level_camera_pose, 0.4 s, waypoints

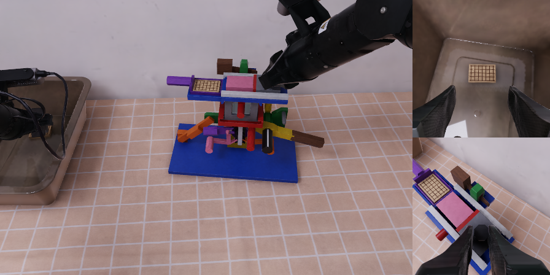R 99 333 445, -39 76 52, 79 -2 62, 15. L -375 483 488, -8 79 60, 99 0 13, 61. Camera 543, -2 73 68, 100 3 0
R525583361461576552579498562015 L406621372492579560599500513061

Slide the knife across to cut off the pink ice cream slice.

R519583362460576552579499562005 L406621372492579561599500513060
